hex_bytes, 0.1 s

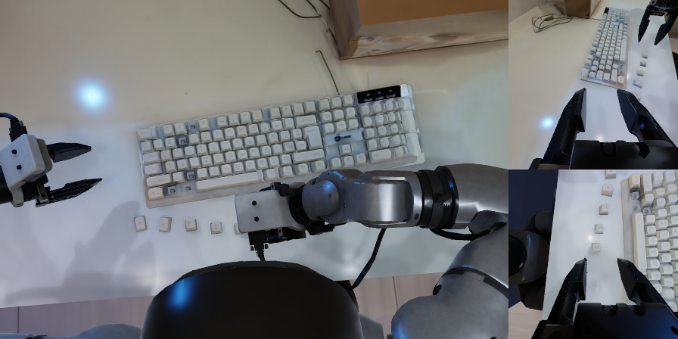R 6 652 49, -55 83 -9, -16 1 99, 44. L -234 607 120, 78 54 33, 39 -1 -92, 44. Camera 689, 0 98 19, 100 0 0

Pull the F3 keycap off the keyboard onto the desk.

7CB8247458058087FD6F78008008008008008006E8
